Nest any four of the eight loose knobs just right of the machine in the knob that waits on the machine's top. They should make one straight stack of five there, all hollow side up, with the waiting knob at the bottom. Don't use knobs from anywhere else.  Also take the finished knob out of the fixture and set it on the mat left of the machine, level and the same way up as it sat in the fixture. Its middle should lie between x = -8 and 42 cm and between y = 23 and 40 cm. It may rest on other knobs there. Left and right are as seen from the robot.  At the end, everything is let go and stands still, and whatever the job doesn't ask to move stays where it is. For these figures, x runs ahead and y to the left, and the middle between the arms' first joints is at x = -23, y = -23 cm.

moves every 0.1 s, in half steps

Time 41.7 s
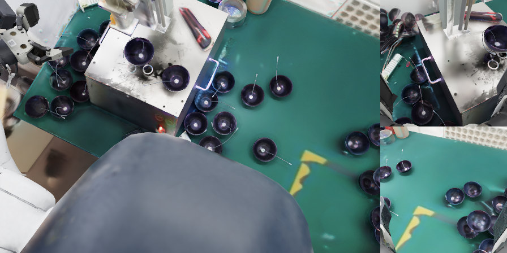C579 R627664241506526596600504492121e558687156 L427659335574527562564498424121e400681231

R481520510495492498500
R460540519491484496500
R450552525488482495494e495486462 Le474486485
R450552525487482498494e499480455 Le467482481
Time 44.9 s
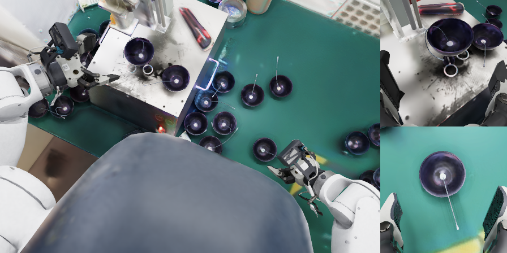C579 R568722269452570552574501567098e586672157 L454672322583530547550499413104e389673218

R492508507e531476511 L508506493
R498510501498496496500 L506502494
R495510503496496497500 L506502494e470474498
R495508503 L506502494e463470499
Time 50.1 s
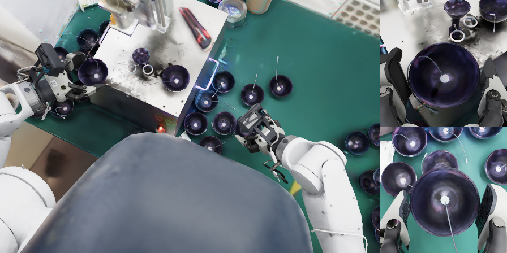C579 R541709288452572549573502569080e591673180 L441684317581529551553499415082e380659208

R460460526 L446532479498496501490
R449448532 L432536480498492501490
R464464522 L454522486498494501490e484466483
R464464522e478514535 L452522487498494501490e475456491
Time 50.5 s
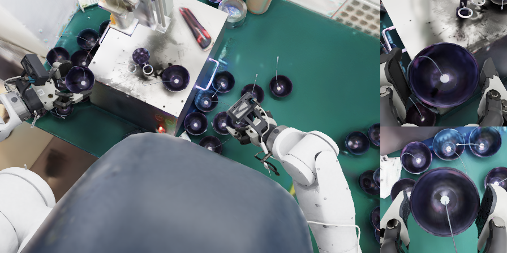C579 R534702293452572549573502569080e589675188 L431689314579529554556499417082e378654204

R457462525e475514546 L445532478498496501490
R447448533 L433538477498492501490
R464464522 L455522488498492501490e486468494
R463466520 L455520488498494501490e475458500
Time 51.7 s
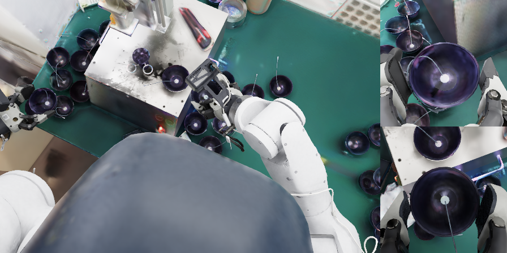C579 R510683305451572550572502569080e580673213 L400703304572530562565500424082e371641203

R463478515e505470538 L447530478497496499490
R460472519 L436538473497494499490
R472478511 L458524486
R487488505 L457522487498496501490e484482525
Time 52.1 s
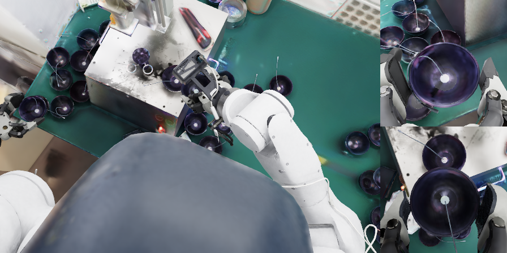C579 R504679308451572550572502569080e579669219 L389709300570529565568499427082e369639206

R496498502e517480507 L446524484500494500490e480482531
Re523476506 L436536473496494502490
R505500502 L458526482
R503500501 L458522489499496503490
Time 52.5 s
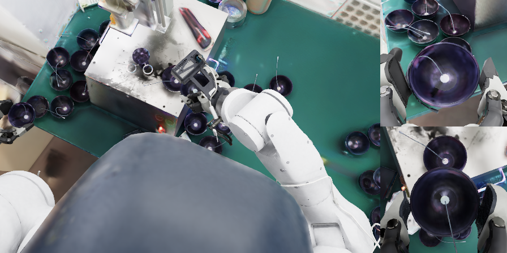C579 R504679308451572550572502569080e582666220 L379714296568530567571499429082e367638211

R503500501 L449524485500494500490
Re515484503 L445528482500494500490e492510532
Re518480504 L457524487500496500490e492506532
R505500502 L465520489
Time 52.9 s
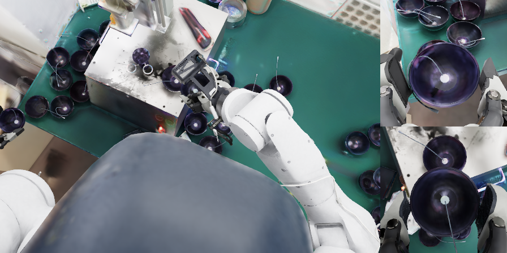C579 R504679308451572550572502569080e583664221 L370718293566530569573499432082e366640216

L470516491498496501490
L477512494
L481510494
Re514482504 L484508495
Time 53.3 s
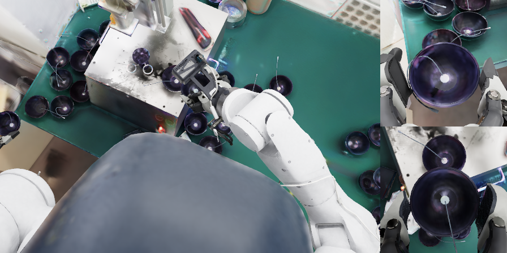C579 R504679308451572550572502569080e584664221 L365721291564530570574499433082e367643218

Re514482504 L487506498
L489506497500498500490
L489506497
L489506497
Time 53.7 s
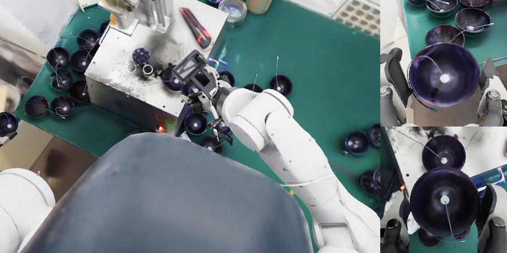C579 R504679308451572550572501569080e585662221 L363722291564530571575499433082e367644219

L490506499
L496502500
Re508490502
Re506490503
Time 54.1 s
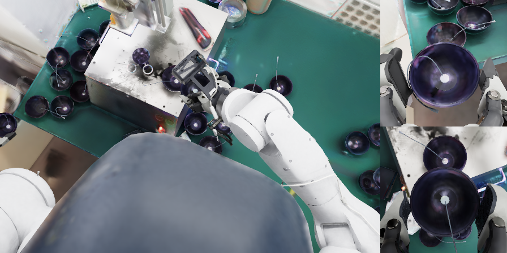C579 R504679308451572550572502569080e586661221 L362722291564530571575499434082e367645220

hold
hold
hold
R486504512 L515500515
R474508523 L529500532
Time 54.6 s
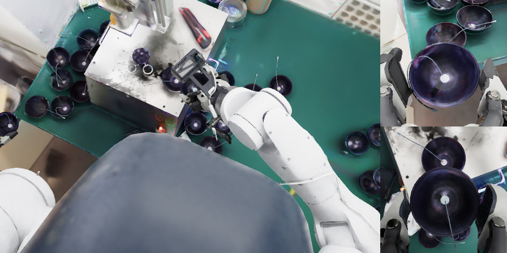C579 R503679309451572550573502569080e584661223 L364723293564531571575499433082e367645220

R462510534 L544496547
R456512540 L548498551
R452512542 L552496554
R468508524 L533496532
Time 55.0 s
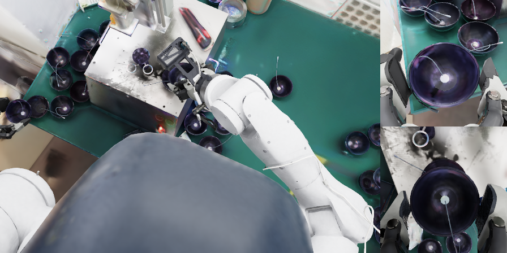C579 R495682316451572550573502569080e578661229 L373723302564531570574499433082e367646220

R477520517 L528508526
R482532517 L524524528e503514519
R480538513 L528524530e503514523
R482532509 L521522523
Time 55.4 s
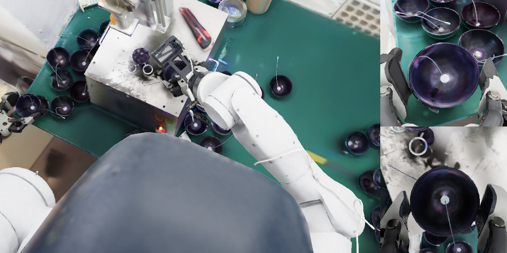C579 R492687320451571550573501569080e575662230 L378726307564530571575499433082e368648223

R486522508 L516516517
R492518502 L506516511
R496518500 L500518504
R497518499 L500518500
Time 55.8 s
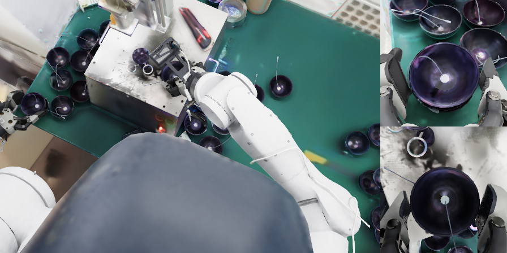C579 R490690321451571550572501569080e573663230 L379730309564530571574499433082e369651225

R500516500 L500514500
R499514498 L500514500
R499514498 L500514500
R500514500 L500514500
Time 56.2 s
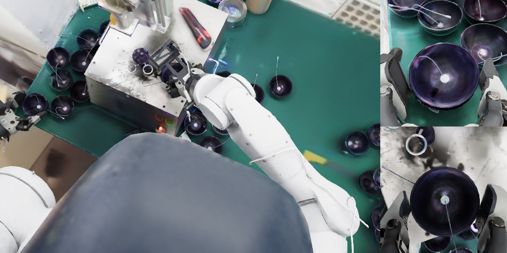C579 R490692321451571550572501569080e573663230 L379732309564530571574499433082e370653226

R503510501 L500510500
R502506499500500500518 L499508498498498501515
R500502500500500500518e495508496 L500506496498498501515
R499502498500500500515 L500504496498498501513e495492503
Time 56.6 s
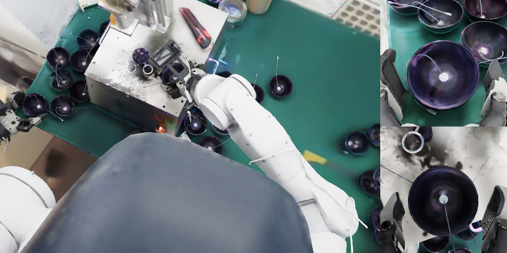C579 R491693321451572550573501569095e573664230 L379733309563530571575499434094e370654226

R496500497 Le494492506
L504502498
hold
hold
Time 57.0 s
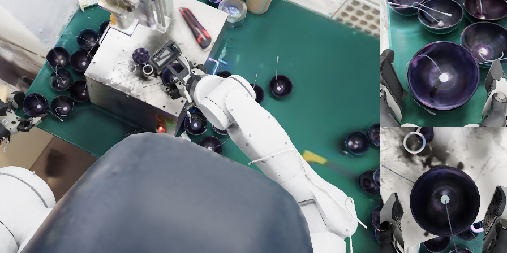C579 R490693321451571550572501569096e572665229 L379733309563531571575499434096e370653227

hold
hold
hold
hold
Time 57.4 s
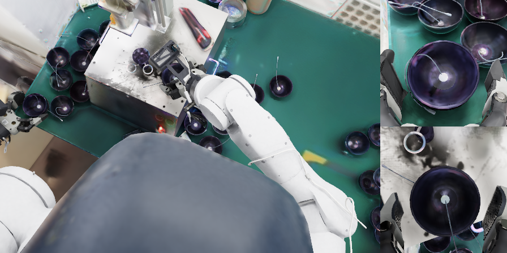C579 R490693320451571550572501569096e573665229 L379733309563530571575498434096e369652226

hold
R517496482 L500480500
R536492465 L500460500
R558502464499506498500 L491442491
R567512468499512498500 L483434482
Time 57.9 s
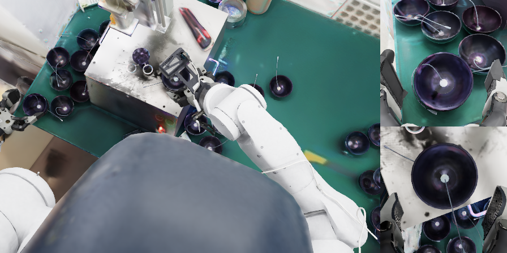C579 R496692315451571551573501568096e578665225 L379726309563530572575498434096e367646224

R558514473499512498500 L483444482
R559526487500520500500 L482450480
R565534499500530500500e512524455 L480450475
R549532498497522499500e504522466 L482464480
